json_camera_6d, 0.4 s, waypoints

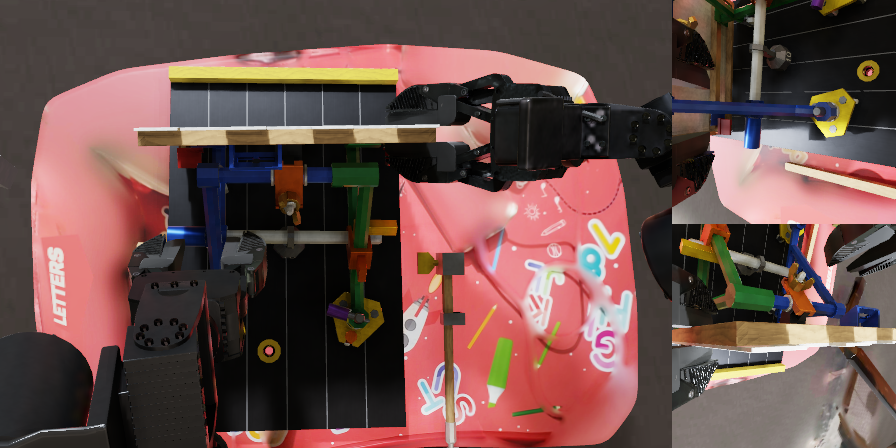R 61 -87 699, -77 -7 64, -1 -99 -12, 15. L -121 20 672, -8 -36 93, -100 4 -7, 39. Camera 858, 8 -14 -99
{"right": {"position": [0.061, -0.087, 0.699], "rotation": [-0.639, 0.101, -0.763, -0.012, -0.993, -0.121], "gripper": 0.015}, "left": {"position": [-0.121, 0.020, 0.672], "rotation": [0.016, 0.930, 0.366, -0.997, 0.042, -0.065], "gripper": 0.039}}

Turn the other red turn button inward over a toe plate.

{"right": {"position": [0.061, -0.087, 0.699], "rotation": [-0.639, 0.101, -0.763, -0.013, -0.993, -0.120], "gripper": 0.000}, "left": {"position": [-0.120, 0.019, 0.685], "rotation": [-0.017, 0.927, 0.374, -0.997, 0.015, -0.082], "gripper": 0.039}}
